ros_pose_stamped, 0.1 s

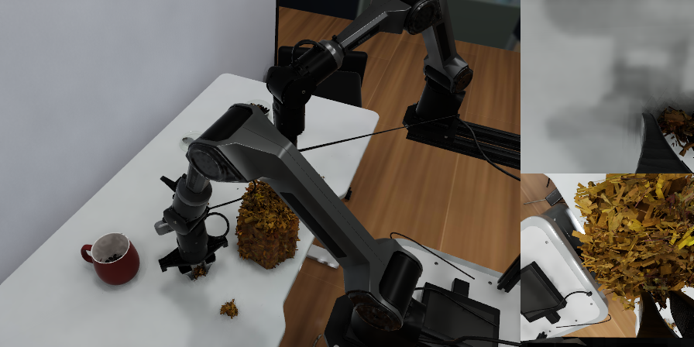R 246 72 172, -8 2 -100, 86 -51 -8, 21. L 366 255 13, 0 0 -100, -62 -79 0, 27. Camera 39 618 780, 31 -64 -71, -90 -43 0
right_pose: {position: {x: 0.2461, y: 0.0721, z: 0.1719}, orientation: {x: -0.867, y: -0.496, z: 0.030, w: 0.030}}
right_gripper: {position: 0.0209}
left_pose: {position: {x: 0.3664, y: 0.2555, z: 0.0126}, orientation: {x: 0.945, y: -0.328, z: 0.002, w: 0.000}}
left_gripper: {position: 0.0269}

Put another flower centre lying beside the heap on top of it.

right_pose: {position: {x: 0.2476, y: 0.0677, z: 0.1771}, orientation: {x: -0.867, y: -0.497, z: 0.027, w: 0.030}}
right_gripper: {position: 0.0270}
left_pose: {position: {x: 0.3631, y: 0.2558, z: 0.0122}, orientation: {x: 0.945, y: -0.328, z: -0.002, w: 0.000}}
left_gripper: {position: 0.0031}
